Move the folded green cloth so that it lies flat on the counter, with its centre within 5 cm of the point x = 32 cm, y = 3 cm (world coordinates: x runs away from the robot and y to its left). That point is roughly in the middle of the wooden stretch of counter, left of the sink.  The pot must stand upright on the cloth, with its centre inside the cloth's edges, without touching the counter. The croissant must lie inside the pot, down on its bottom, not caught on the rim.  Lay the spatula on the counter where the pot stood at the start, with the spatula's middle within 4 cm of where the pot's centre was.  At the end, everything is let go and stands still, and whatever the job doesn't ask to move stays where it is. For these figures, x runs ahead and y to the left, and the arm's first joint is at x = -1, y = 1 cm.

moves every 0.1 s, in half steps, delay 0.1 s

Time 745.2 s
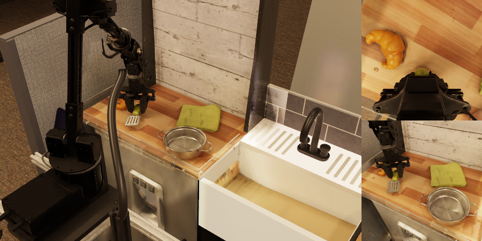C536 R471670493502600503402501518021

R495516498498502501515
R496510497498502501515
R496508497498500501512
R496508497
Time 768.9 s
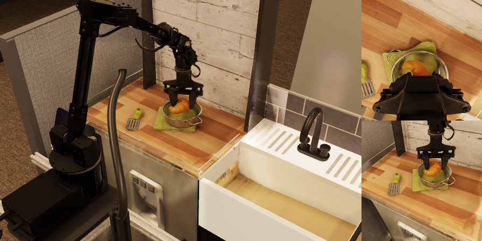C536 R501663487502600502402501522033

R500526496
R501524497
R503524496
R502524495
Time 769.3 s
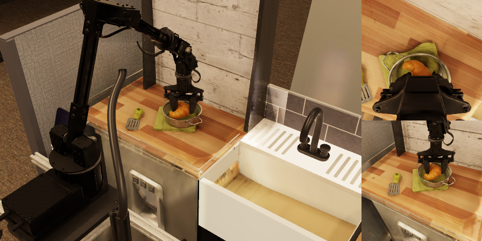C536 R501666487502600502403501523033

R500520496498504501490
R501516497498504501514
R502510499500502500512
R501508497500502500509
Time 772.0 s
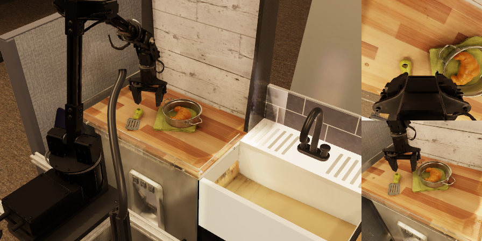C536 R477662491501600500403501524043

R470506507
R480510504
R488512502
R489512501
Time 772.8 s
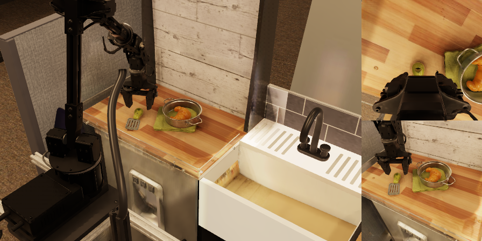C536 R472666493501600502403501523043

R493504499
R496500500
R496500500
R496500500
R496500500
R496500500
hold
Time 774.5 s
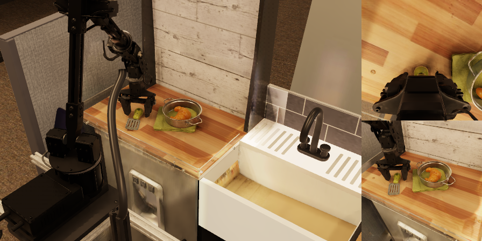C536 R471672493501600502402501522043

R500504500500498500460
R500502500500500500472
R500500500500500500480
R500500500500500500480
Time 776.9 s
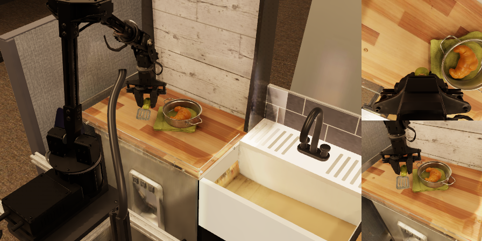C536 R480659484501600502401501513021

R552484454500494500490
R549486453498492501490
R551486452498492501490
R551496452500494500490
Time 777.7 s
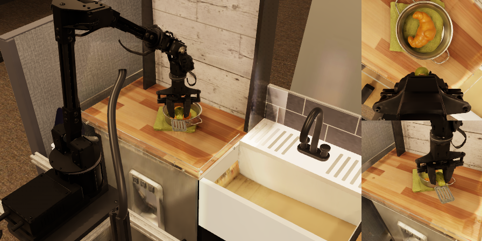C536 R500657467503600502400503499021

R510538485
R509544491500496500490
R507546487498494501490
R503532489
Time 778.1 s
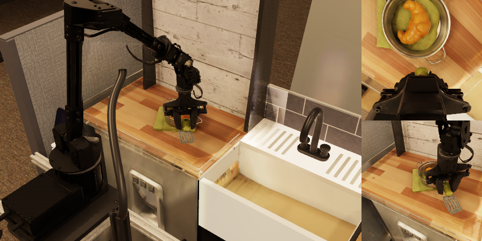C536 R502664465503600502400503497021

R501526493
R502526495
R501526493
R499524494
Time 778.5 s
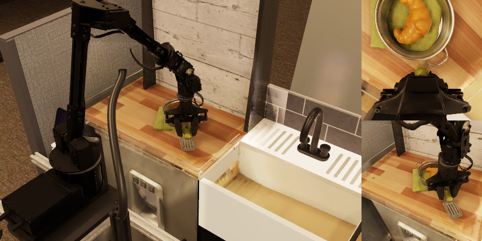C536 R502668465503600502400503497021

R500524496499498503490
R502524495
R502522495
R501516497500498500516
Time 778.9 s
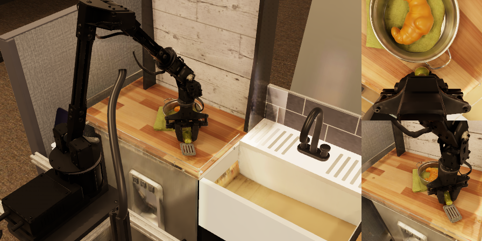C536 R502671465502600501400502496021

R500510496498498501516
R500508496498498501512
R500508496
R500506496
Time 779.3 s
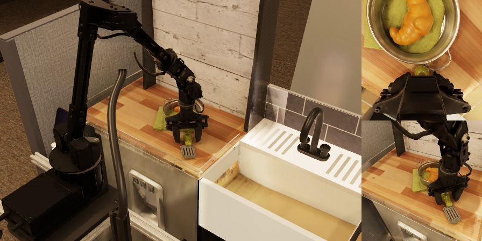C536 R502671465502600501400502496035

R500506496
R498506496
R499504498
hold
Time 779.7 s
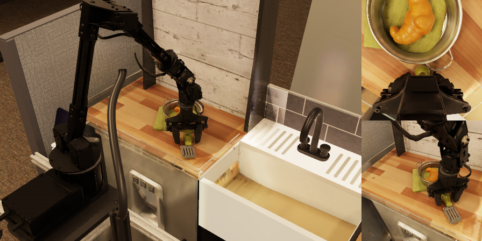C536 R502672465502600501400502495035

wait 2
R508468507503500496500
R516434512507500492500
R506424503503500496506
R496426497498500501506
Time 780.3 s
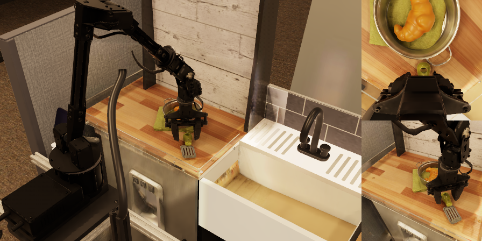C536 R502665464501600501400501496038

R488440491499500503512
R486448487502500499509
R483456486501500497505
R483462486
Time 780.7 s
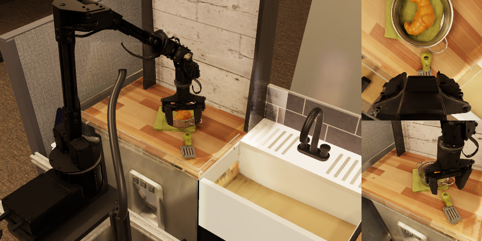C536 R500655462501600501400501496049

R488478491
R495490496
R496496497
R496496497
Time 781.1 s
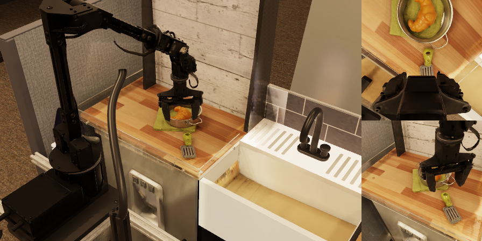C536 R499652461501600501400502496049

R497496499
R497494499
R497496499
hold
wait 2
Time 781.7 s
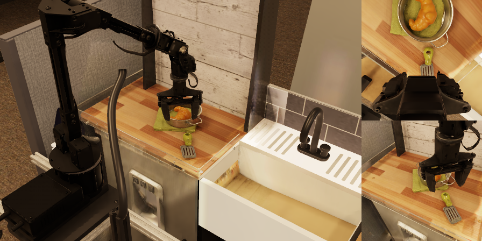C536 R499652461502600501400502495049

hold
hold
hold
hold
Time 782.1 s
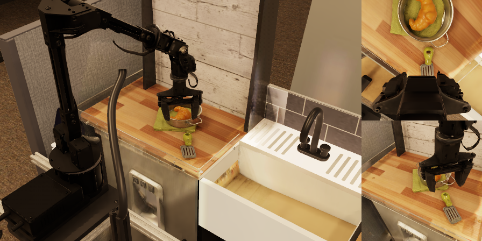C536 R499652461502600501400502495049

hold
hold
hold
hold
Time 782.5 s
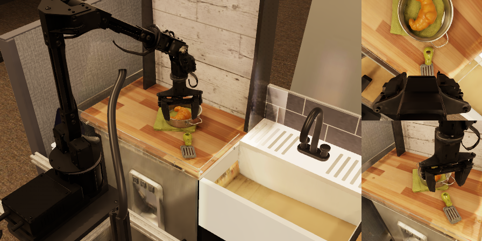C536 R499652461502600501400502495049

hold
hold
hold
hold
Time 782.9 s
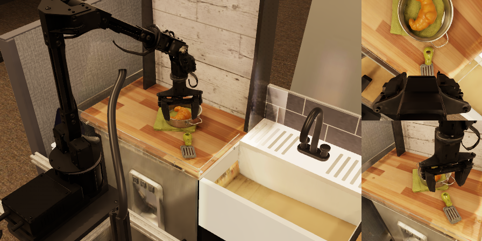C536 R499652461502600501400502495049

done
